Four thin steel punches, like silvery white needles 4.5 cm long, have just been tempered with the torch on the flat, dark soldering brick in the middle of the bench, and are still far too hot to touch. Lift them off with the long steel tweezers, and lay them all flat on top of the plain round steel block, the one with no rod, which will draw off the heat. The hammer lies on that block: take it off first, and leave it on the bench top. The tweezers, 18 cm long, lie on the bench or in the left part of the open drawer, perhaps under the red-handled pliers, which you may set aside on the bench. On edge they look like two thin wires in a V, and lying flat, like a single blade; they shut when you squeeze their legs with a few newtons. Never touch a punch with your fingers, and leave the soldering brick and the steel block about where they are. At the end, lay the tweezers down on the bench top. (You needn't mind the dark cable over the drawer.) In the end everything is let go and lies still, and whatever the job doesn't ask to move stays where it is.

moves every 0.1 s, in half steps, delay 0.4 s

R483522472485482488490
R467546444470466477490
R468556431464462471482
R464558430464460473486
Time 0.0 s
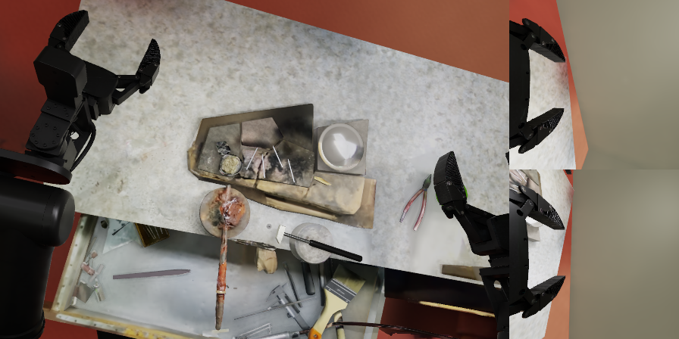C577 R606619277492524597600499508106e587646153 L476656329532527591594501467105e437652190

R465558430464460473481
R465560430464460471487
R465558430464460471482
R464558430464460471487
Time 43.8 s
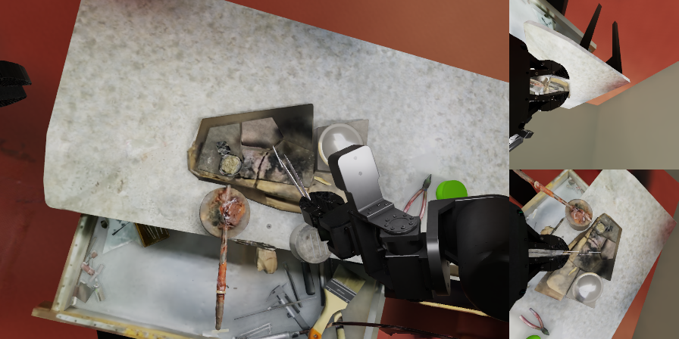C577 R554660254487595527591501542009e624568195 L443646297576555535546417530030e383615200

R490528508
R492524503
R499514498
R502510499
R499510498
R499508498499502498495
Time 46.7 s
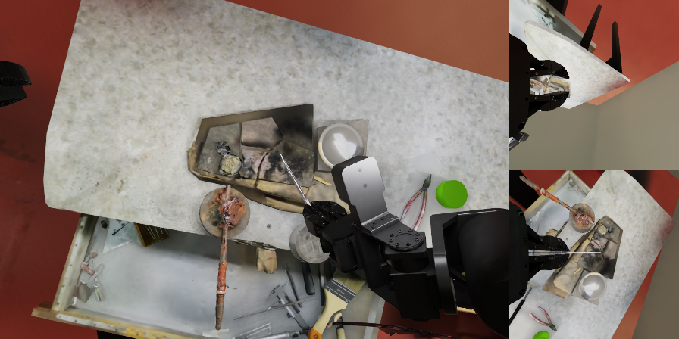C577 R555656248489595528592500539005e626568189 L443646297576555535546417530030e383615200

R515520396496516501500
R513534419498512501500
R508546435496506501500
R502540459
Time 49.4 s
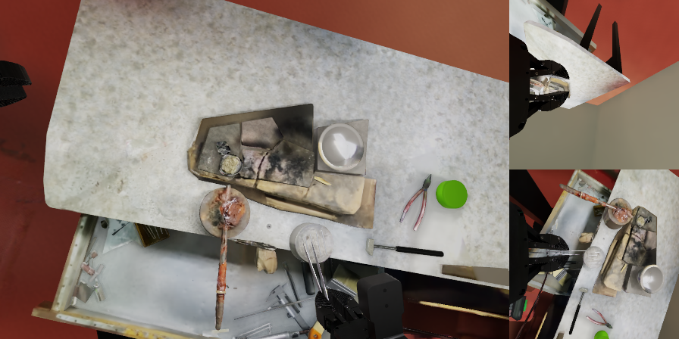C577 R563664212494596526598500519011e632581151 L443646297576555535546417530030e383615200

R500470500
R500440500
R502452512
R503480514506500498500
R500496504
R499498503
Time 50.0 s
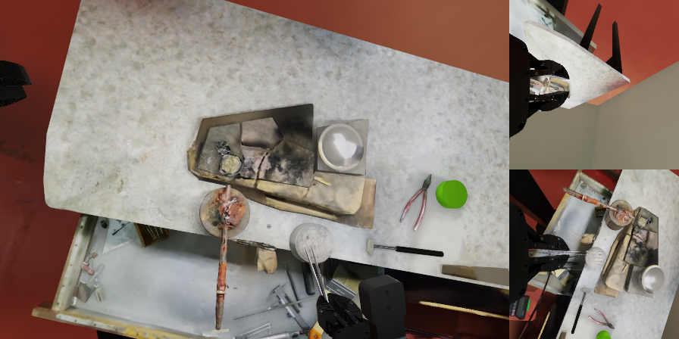C577 R563661210494597524598501519010e632581151 L443646297576555535546417530030e383615200

hold
hold
R517502523504502500500
R534508545509506501500
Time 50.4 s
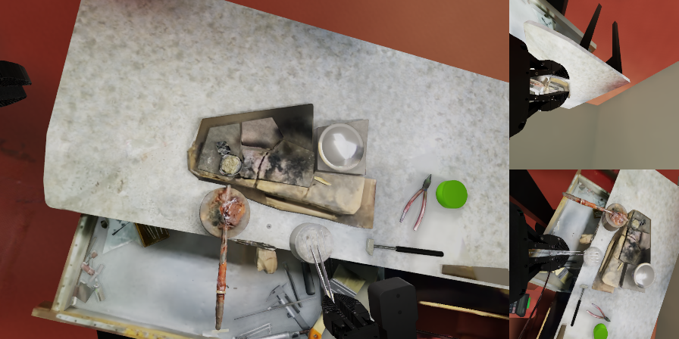C577 R563657211495596526598500519010e632581150 L443646297576555535546417530030e383615200

R555512569513512500500
R563514579513514500500
R570516585515514499500
R571516587515514501500
R570518585515514501500
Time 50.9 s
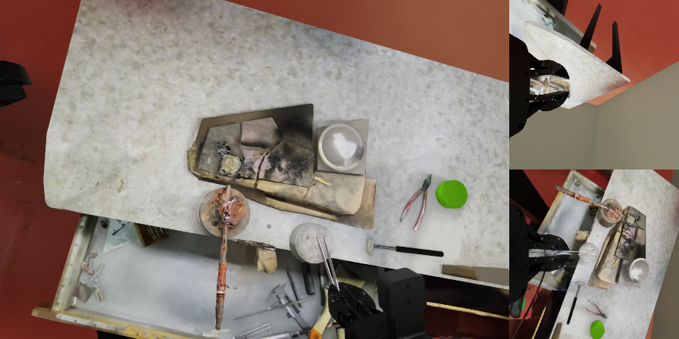C577 R567658218495595530599500517010e632581149 L443646297576555535546417530030e383615200

R571518587515514499500
R569518583513514500500
R569520583513514500500
R568522581513514501500
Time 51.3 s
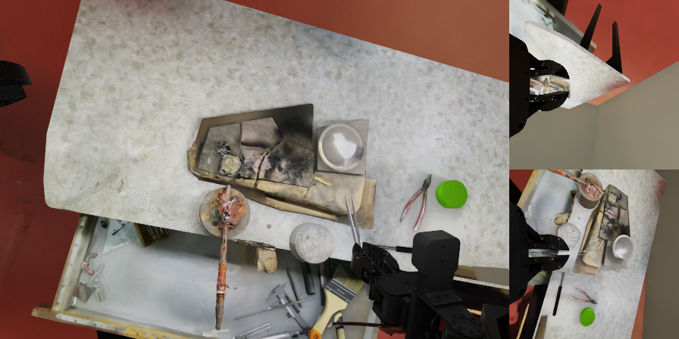C577 R581661235498591541600499508010e632581149 L443646297576555535546417530030e383615200

R568524581513512501500
R572524580513512500500
R570524581513514500500
R561538567510512498500
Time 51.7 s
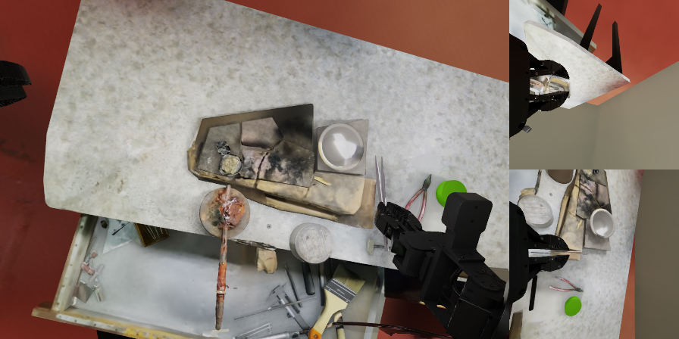C577 R594664254502586551600499498010e632580154 L443646297576555535546417530030e383615200

R550552554508510499500
R529564528504506500500e498522535
R516568509e496528525
R506556498
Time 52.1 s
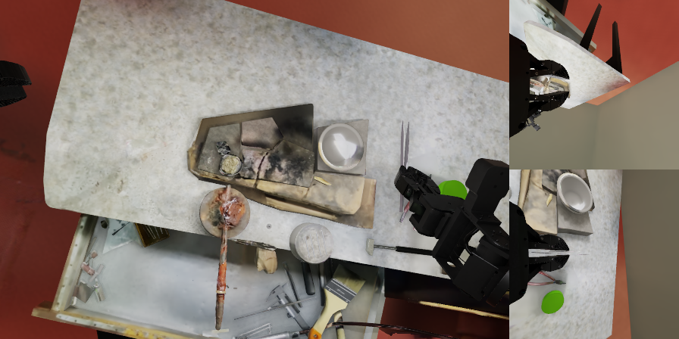C577 R608667271506580560599500489010e632579162 L443646297576555535546417530030e383615200

R501540497
R502518499500500500523
R501510497497500499523
R501504497499500498518
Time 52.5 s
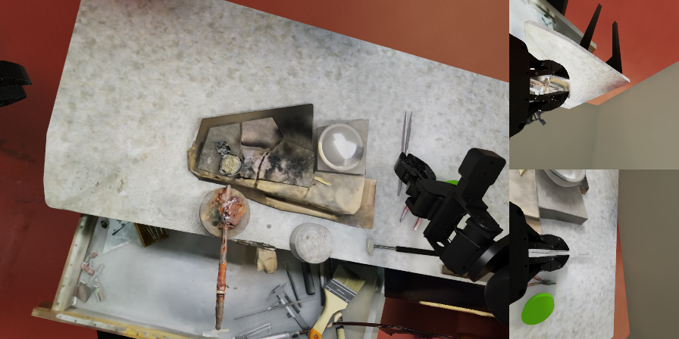C577 R613678277508578562599501486010e632582169 L443646297576555535546417530030e383615200

R500502500500500500507
hold
hold
hold
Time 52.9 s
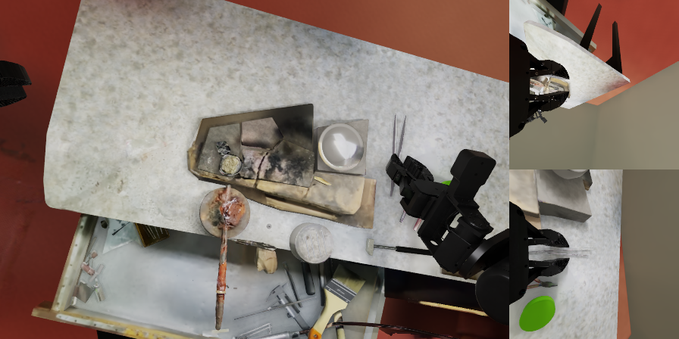C577 R613681277509578562599500486028e632583170 L443646297576555535546417530030e383615200

hold
R498470490
R497438480
R496412484
R496408489
R497442497
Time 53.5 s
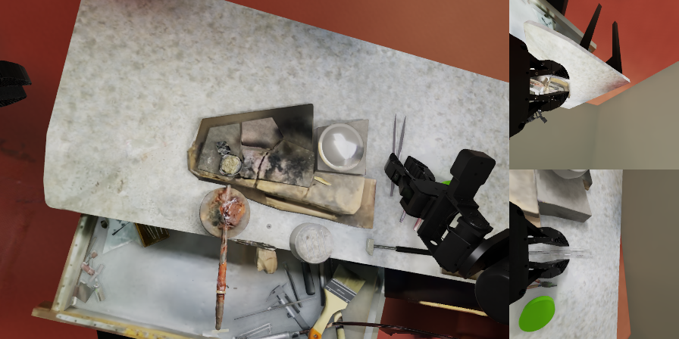C577 R613681276509578561599500486032e632582169 L443646297576555535546417530030e383615200

R498474505
R498494501
R501496502
R499496503
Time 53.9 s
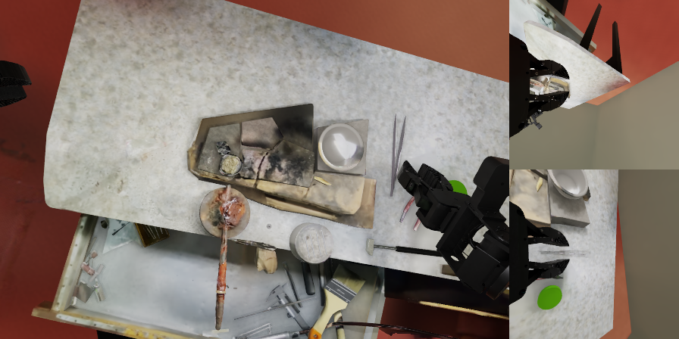C577 R613668272509579561599500486032e633580161 L443646297576555535546417530030e383615200

R499496503
R499496503
hold
hold
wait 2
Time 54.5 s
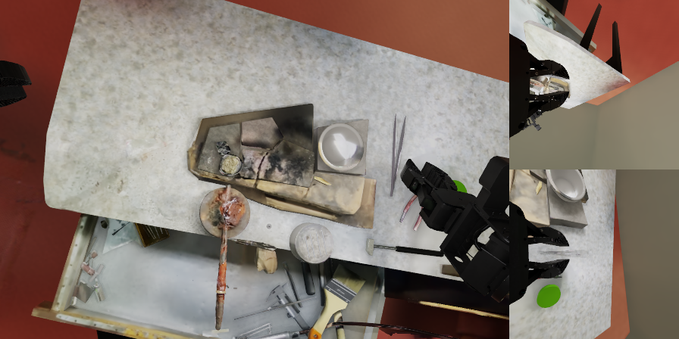C577 R613666272509578562599500486032e633580160 L443646297576555535546417530030e383615200

hold
hold
hold
hold
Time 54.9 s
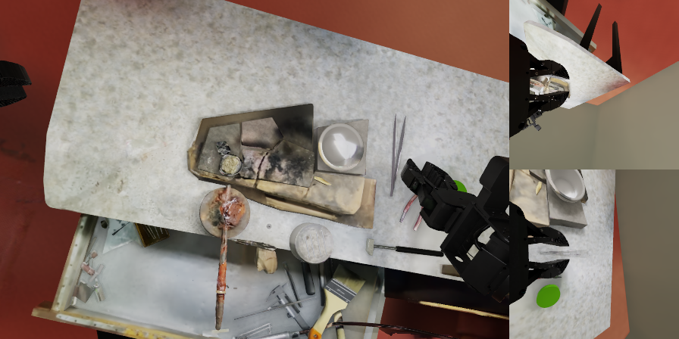C577 R613666272509578562599500486032e633580160 L443646297576555535546417530030e383615200

hold
hold
hold
hold
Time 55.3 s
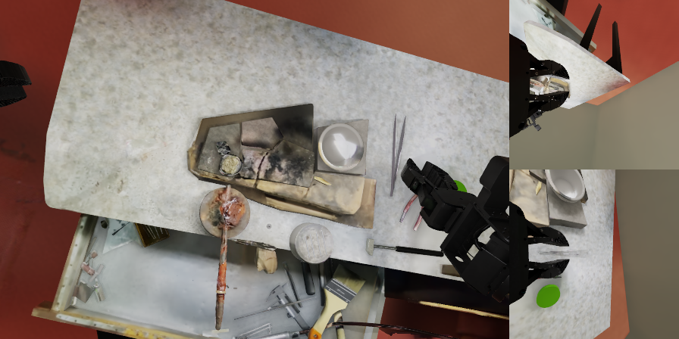C577 R613666272509578562599500486032e633580160 L443646297576555535546417530030e383615200

hold
hold
hold
hold
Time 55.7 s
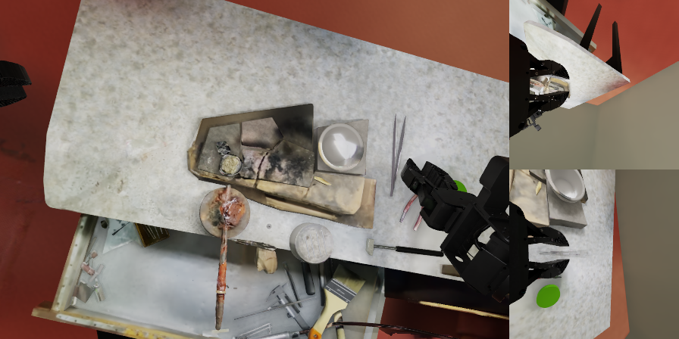C577 R613666272509578562599500486032e633580160 L443646297576555535546417530030e383615200

done
